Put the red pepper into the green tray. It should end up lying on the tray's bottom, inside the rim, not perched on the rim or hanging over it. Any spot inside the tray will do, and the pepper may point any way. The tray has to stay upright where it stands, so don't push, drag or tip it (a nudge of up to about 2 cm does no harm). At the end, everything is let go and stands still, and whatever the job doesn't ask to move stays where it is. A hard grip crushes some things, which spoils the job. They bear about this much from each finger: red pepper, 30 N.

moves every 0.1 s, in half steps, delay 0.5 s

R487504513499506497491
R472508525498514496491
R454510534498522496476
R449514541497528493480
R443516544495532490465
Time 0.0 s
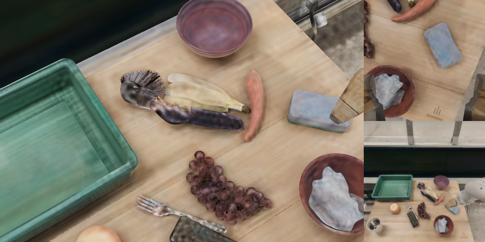C561 R568660349479598506436491423148e635538287

R441516547495536490474
R434516550494540491462
R434520553490546489474
R430526552489546491476
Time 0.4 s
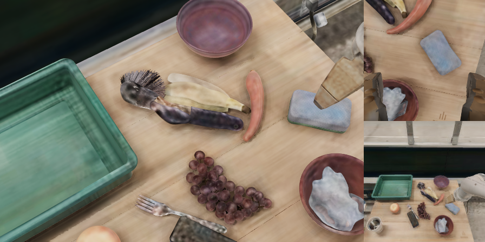C561 R561661356484598508423493436121e627540293

R427532553489544491488
R439540546490536493494
R447546537493528496500
R474542521495516497500
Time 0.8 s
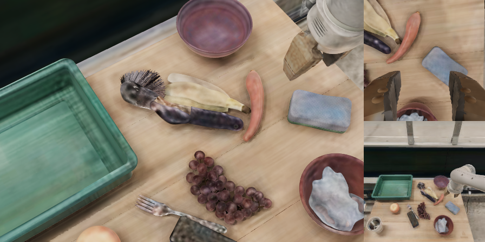C561 R549664367494600506406497465073e612545303

R486536507498506499500
R498518503
R497506501
hold
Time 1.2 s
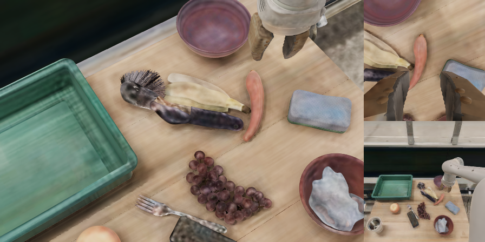C561 R536670377499600501400499493061e596553313

hold
hold
R499528502
R501552503
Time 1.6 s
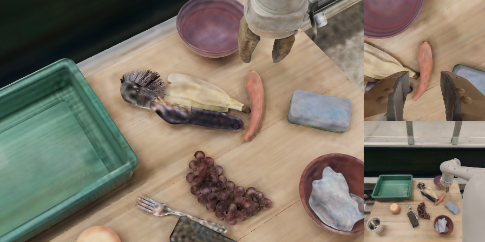C561 R535674378500600500400500496061e592558316

R503574499
R506586499
R507578497
R505562496
R503542499
R503534499e480512506
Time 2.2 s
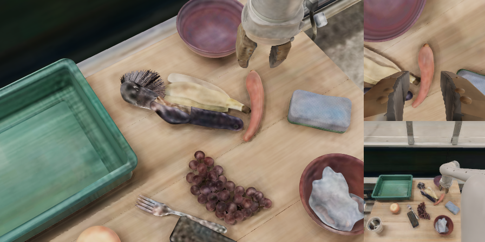C561 R534683379499600500400499496061e590561318

R500518500500500500492e483504501
R501506496498500499492
R501500498498500499484
R501500498500500500484
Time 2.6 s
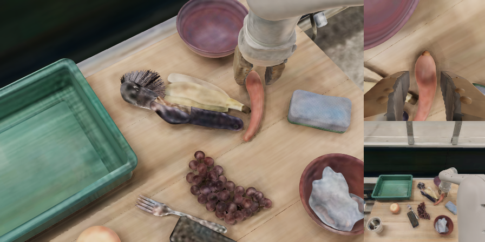C561 R535696379500600500400500496061e587567321

R498500499500500500484
R498500499500500500484
R500500500500500500484
R500500500500500500484
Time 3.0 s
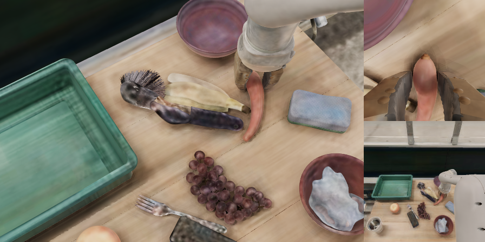C561 R535698379500600500400500496048e585568322

R500500500500500500484
R500500500500500500492
R500500500500500500492
R504484498500500500492
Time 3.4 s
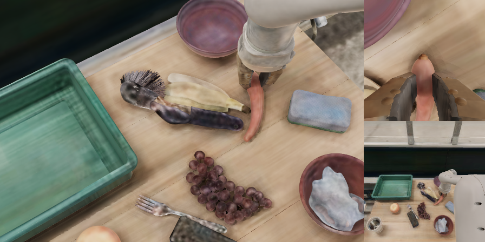C561 R535698379500600500400500496030e585568322

R509470494
R509442489
R512422486
R499412490
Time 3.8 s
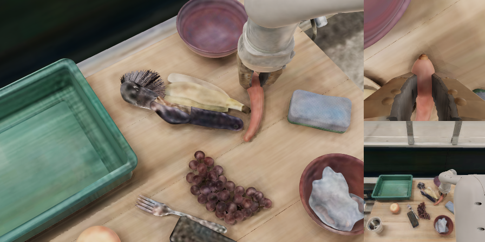C561 R535698379500600500400500496029e586567321

R491412492
R487428494
R484442495e495468478
R489468498e492480487
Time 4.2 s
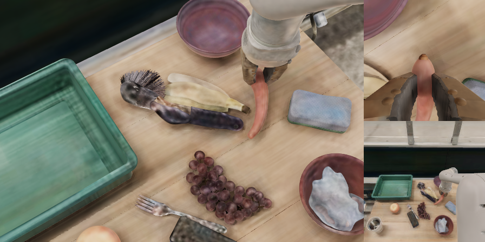C561 R536690377501600499400501496029e588563319

R497488501
hold
hold
hold
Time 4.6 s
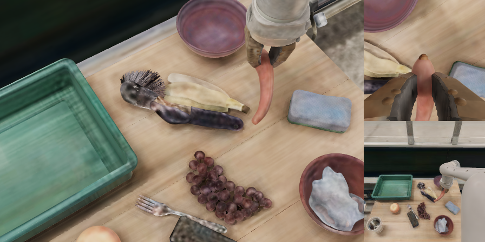C561 R535674375500600499400500496029e591555314

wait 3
R480500494
R460500488500498500490
R429500480501494503490
R408502476499492504490
R388504470499490504490
R380504464499490504490
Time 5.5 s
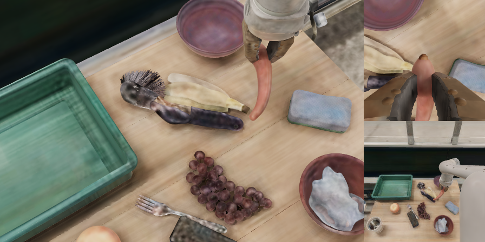C561 R533672375500600500400500496029e588553313

R378502463499488504490e421512494
R378504463499488504490e417514491
R379504469499488504490
R380504467498488506490
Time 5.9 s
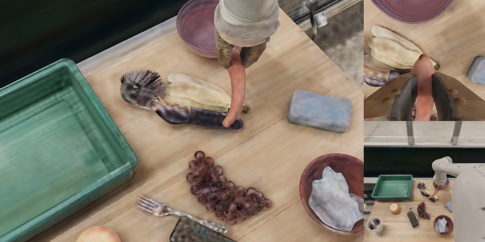C561 R517672371498600500400498492029e580554313

R383504467498488506490
R382504466499488504490
R382506466499490504490e414532485
R382506466498490503490
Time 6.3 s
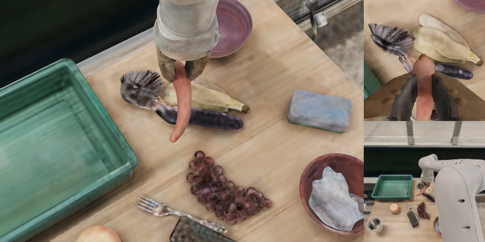C561 R492672363495600499401495484029e565557312

R382512468499490504490
R383522467499490504490
R398546469499494502490
R408568473
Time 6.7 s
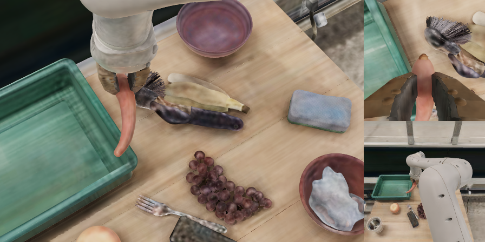C561 R468671357491600497403490476029e550564310

R441582481
R465584487
R487568498
R496556499
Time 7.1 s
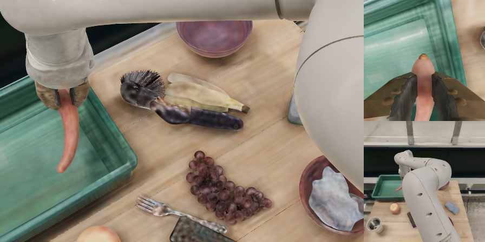C561 R445675350488599496405487471029e534574307

R499540502e484518495
R499534502e486512493
R502520501501498498520
R503510499500498500520
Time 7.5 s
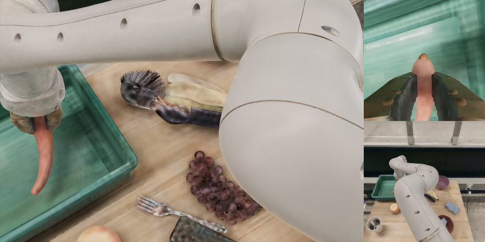C561 R436690347489599496405488471029e524586306

R500504500500500500513
hold
hold
hold
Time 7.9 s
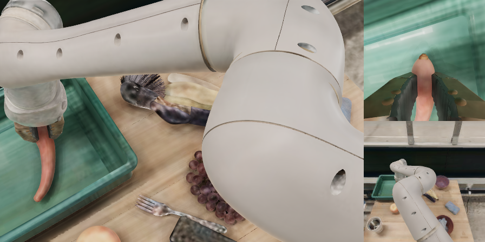C561 R436696348489599496405488470035e522589305

hold
hold
hold
hold
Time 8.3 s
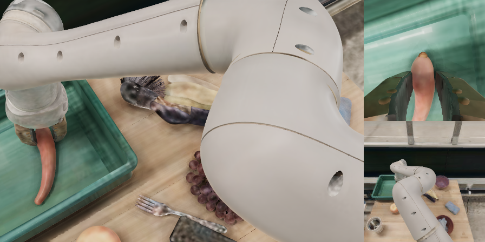C561 R436696348489599496405488470048e522589305

hold
R502484501
R502468501
R504440501500500500510
R507422500500500500510
R513408494501500503515
R520404487501500503510
R525414483502500501511
R529426485502500501507
R524446485500500500506
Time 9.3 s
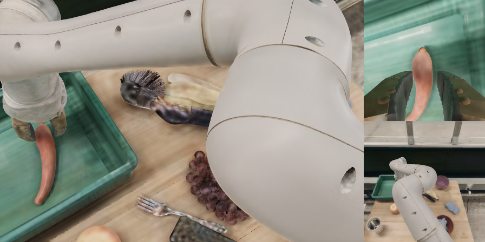C561 R437686347489599496405489470057e524583304

R521458490e517456485
R512480493e506472487
R501490498
R498498499
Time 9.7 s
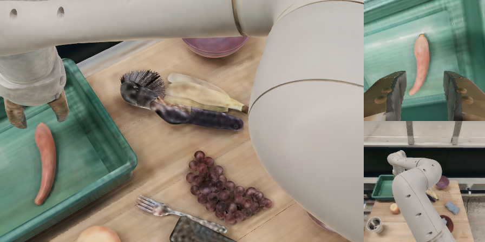C561 R442670344489599496405488470072e530570302

hold
hold
hold
hold
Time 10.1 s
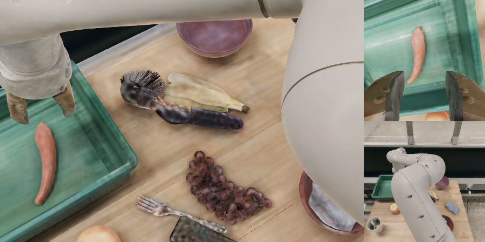C561 R444665343489599496405488471075e533564301

hold
hold
hold
hold
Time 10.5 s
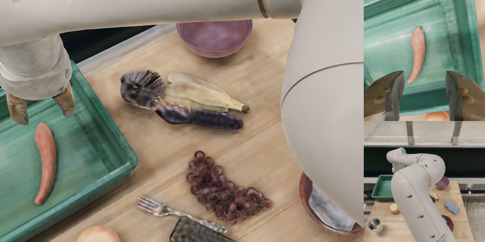C561 R444665343489599496405488470075e533564301

hold
hold
hold
hold
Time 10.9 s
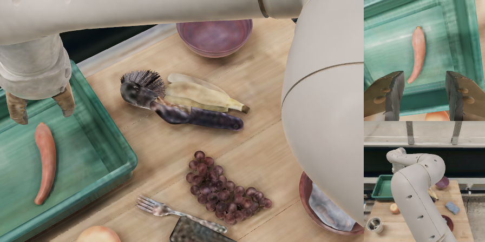C561 R444665343489599496405488470075e533564301

done
